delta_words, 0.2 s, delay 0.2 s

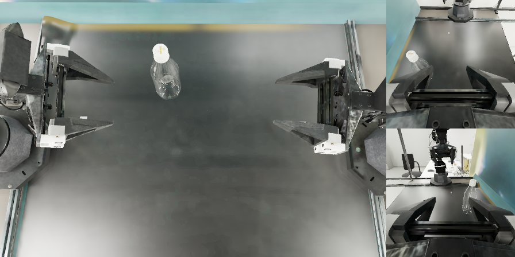R 145 443 170, -99 4 12, 12 -3 99, 67. L -146 433 168, 88 48 7, 6 3 -100, 68. Camera 704, -1 96 27, 100 1 0

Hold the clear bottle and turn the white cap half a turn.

R left 44 down 30 away 26 tipnear 1 cw 3 tipleft 1 L right 28 down 1 away 35 tipaway 2 ccw 3 tipleft 19
